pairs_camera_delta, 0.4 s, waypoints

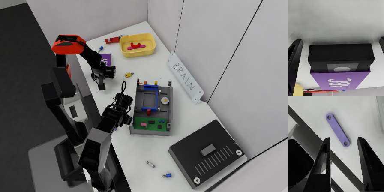R -126 101 1108, -12 -1 99, 89 44 11, 30. L -260 -121 1390, -2 22 97, -100 7 -4, 96. Camera 1157, 0 -51 -86

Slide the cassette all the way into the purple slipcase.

R: position x=+49 y=+0 z=-40 rotation rx=-0.2 ry=+2.1 rz=+18.5 grip=-1 | L: position x=-37 y=+10 z=-5 rotation rx=-0.3 ry=+0.4 rz=+0.2 grip=+1
